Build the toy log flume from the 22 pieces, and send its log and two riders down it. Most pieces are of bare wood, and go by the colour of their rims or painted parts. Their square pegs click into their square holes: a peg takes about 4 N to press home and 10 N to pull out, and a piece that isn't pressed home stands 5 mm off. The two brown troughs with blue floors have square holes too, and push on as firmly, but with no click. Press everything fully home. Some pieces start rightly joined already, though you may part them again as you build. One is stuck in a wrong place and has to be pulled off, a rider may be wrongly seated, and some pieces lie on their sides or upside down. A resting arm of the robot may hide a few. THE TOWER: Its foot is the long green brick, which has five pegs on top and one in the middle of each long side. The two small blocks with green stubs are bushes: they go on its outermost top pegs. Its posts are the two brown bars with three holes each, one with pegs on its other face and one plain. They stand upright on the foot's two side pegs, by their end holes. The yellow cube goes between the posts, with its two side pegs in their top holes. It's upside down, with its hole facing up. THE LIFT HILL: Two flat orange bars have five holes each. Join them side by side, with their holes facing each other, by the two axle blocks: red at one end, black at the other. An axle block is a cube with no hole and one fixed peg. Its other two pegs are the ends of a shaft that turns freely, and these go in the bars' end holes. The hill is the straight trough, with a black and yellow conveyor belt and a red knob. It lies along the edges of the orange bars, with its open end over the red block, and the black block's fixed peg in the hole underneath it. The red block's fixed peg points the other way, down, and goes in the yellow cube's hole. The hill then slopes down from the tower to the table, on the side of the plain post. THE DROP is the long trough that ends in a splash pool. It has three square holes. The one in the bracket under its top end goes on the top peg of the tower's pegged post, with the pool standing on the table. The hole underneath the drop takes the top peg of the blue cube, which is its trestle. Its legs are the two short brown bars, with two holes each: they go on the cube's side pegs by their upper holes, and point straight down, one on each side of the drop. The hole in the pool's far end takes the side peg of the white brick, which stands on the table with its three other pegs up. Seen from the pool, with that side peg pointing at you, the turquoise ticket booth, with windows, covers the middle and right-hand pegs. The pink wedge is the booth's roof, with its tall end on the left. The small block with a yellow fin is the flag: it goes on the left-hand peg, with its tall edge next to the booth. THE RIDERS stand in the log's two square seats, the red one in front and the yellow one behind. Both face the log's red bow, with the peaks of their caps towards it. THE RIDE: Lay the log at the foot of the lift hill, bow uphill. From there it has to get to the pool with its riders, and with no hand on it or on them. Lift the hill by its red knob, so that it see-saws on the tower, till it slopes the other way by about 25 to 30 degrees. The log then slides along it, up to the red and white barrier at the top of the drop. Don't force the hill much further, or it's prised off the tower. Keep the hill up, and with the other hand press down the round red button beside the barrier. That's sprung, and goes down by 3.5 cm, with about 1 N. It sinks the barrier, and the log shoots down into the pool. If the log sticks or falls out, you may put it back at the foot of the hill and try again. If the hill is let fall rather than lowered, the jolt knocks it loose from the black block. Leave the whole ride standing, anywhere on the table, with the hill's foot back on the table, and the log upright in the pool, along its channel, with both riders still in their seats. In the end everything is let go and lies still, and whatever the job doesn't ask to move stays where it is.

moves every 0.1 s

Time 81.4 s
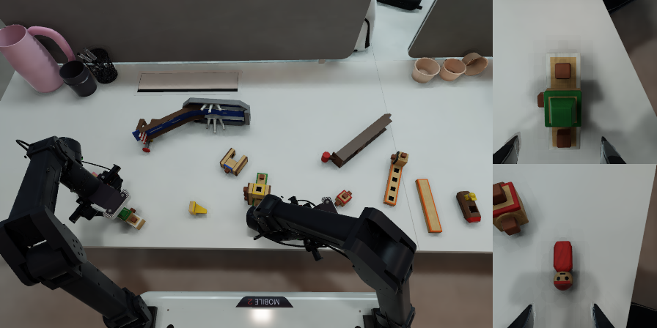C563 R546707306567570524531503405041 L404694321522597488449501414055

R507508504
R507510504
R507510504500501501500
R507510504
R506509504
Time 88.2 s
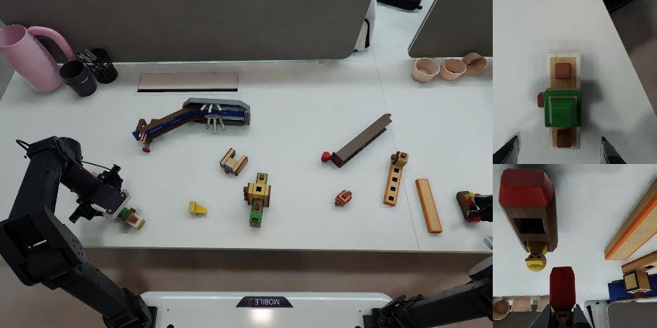C563 R644693322494578562400499491017 L404694321522597488449501414055

R511501497505502500490
R510501496505502500490
R509502496505502500490
R510502496506502499490
R508504498505502499490
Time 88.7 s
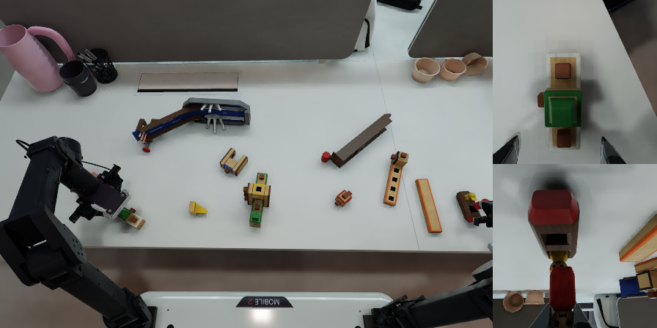C563 R648695319498575567400501496017 L404694321522597488449501414055

R506505499504501500490
R504504501503500500490
R502505501
R501506502
R500506502
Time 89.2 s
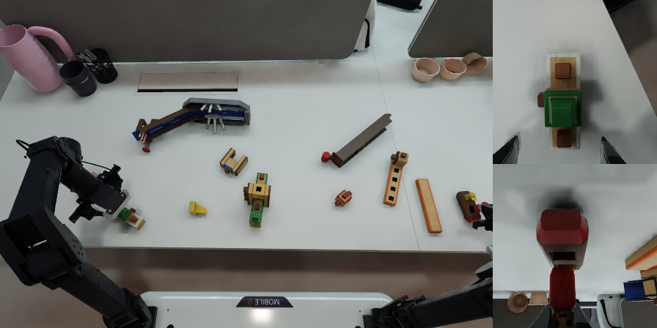C563 R649698319499574568400501497017 L404694321522597488449501414055

R501504502
R501502502
R500501503
R500499502
R500499502
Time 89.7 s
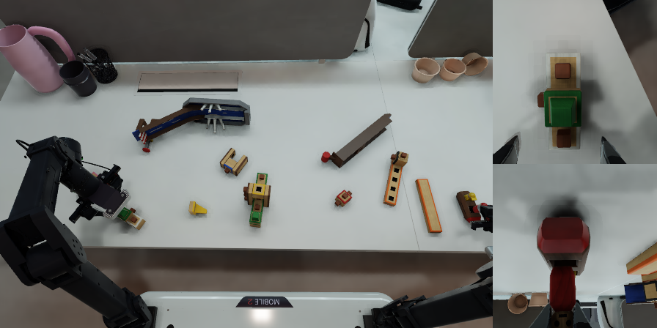C563 R650699319499574568400502497017 L404694321522597488449501414055

R500499502
R500499502
R500499502
hold
hold
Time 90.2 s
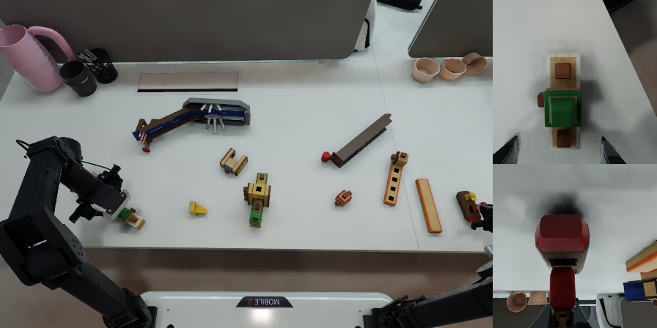C563 R649699319498573569400501496017 L404694321522597488449501414055

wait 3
R500500501501500501490
R500503502
R500505502
R500507501
R499509500
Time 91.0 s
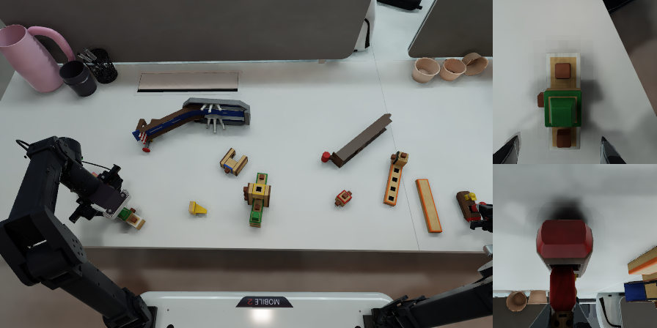C563 R650701320498572570400501496017 L404694321522597488449501414055

R498507500
R498506500
R499507500
R499507500
R499507500
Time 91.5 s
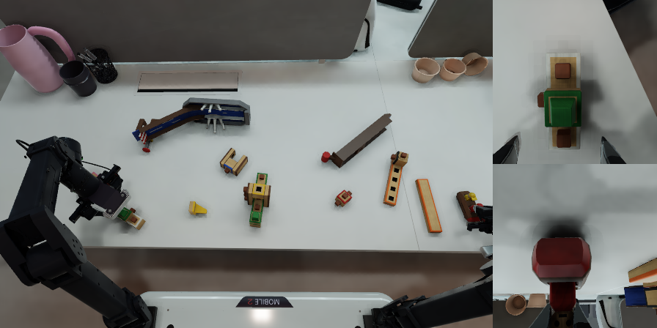C563 R650703320498572570400501496017 L404694321522597488449501414055

R499507500
R498507500
R498505500
R499503500
R499502500
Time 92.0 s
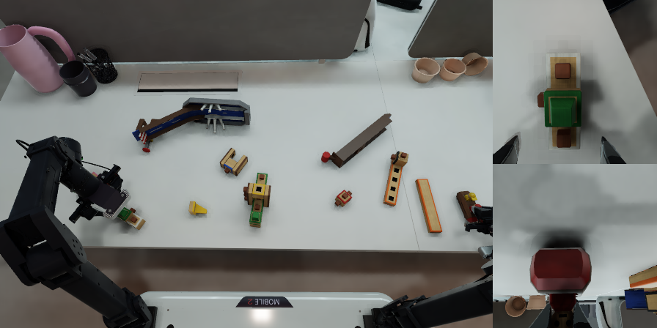C563 R650705320498572570400501496017 L404694321522597488449501414055

R499502499
R499502499
R499501499
R499501499
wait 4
R500500500500500501519 L501502500
R500500500500500500519 L501505499
R500499500500500500516 L502508499
L503510499501499500500
R502492493 L503511499
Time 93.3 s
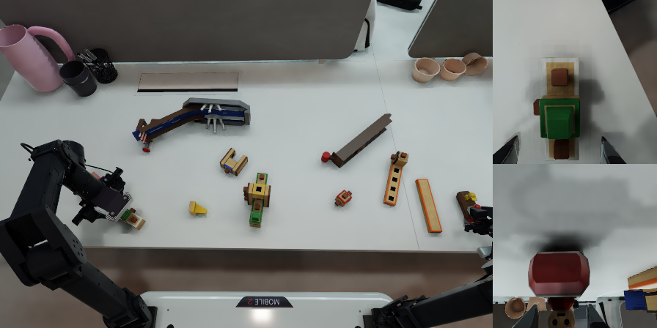C563 R649705319497572569400500496035 L405697320522597487448501414055

R502486487 L503510500
R501487489 L502506501
R499488492 L502505501
R499489492 L503506500
R500488491 L503506500
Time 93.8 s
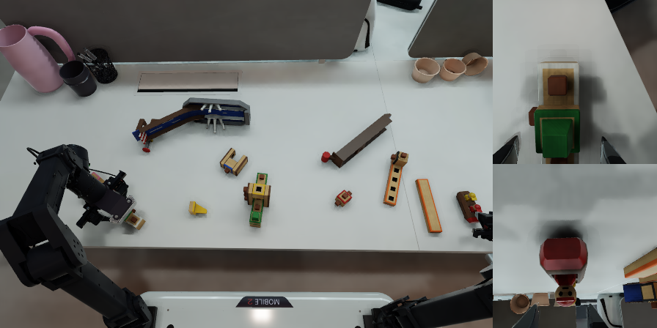C563 R650700314498572569400499497035 L406700320522597488449501414055

R499490493 L502504501
R499493496 L501502501
R500495499 L502504501
R500497500 L503507500
R499497501 L503508500
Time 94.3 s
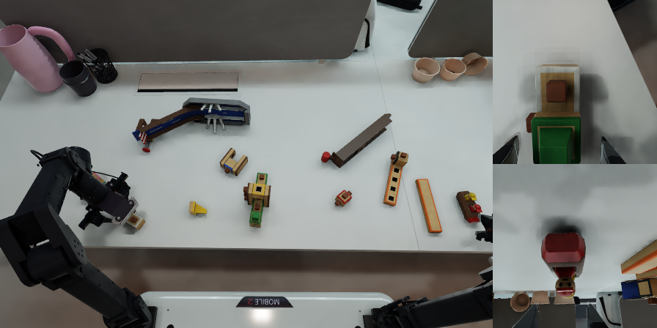C563 R650699313497572569400499497035 L406703319522597488449501414055

R500497501 L503507501
L502506501
L502504501
L502502501
L501501501500499500460
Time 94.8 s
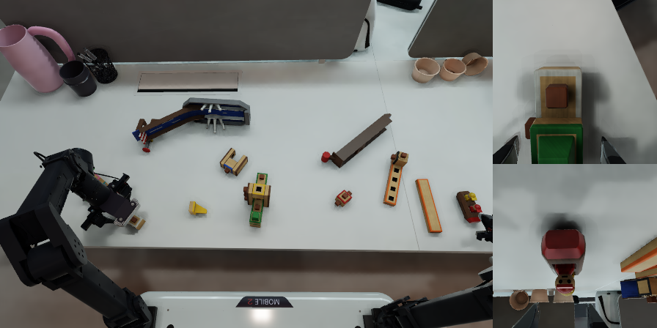C563 R650698313497572570400500496035 L407704319521597488449501414049

L501501500500499500460
L501501500500499500460
L501501500500500500470
L501501500500500500470
L501501500500500500470
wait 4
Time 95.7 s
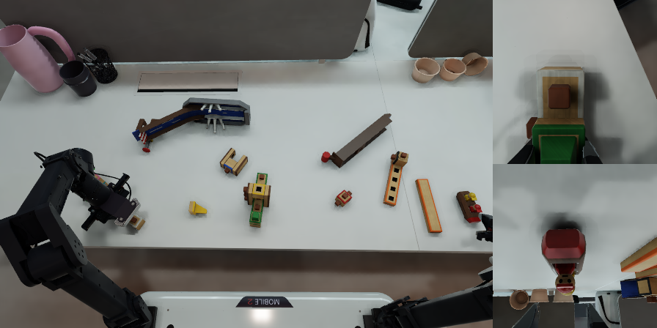C563 R650698313497572570400500496035 L407704320521597489449501414031

R497500505500498498523 L500496500
R495501509499496496523 L500490501
R489502519499493492513 L503479505500498500490
R486504525498491488500 L505470509501495500490
R483503530498490486500 L513473517501488499490
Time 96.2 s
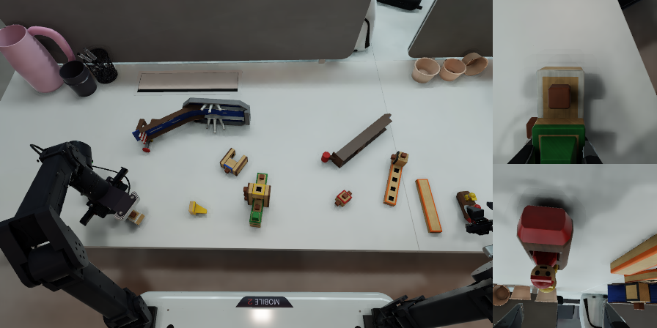C563 R645698319497572569401508487057 L408699322521597490451502413031

R483502530498490485500 L519479522501483498490
R482502529499490485500 L524486527501480498490
R481502529500491485500 L525490528500479497490
R480501528502491484500 L526492528500479496490
R480500527503492485500 L526493528500479495490
